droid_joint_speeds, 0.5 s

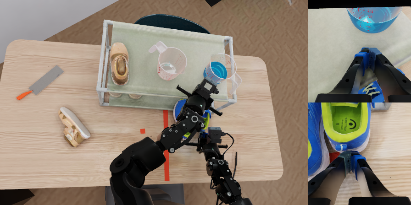R joints -9 12 -13 78 14 -16 -7, 260 -140 30, 69 -6 -72, -9 -100 0, 0. L joints -42 -6 59 76 -33 20 34, 389 -87 201, 70 -44 -56, -54 -84 -1, 0. Camera 155 199 864, 27 -17 -95, -2 -99 17

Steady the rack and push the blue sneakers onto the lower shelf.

[-0.27, -0.11, -0.16, 0.03, -0.13, -0.06, 0.21, 1.00, -0.05, -0.02, 0.09, 0.00, -0.09, 0.07, -0.04, 1.00]
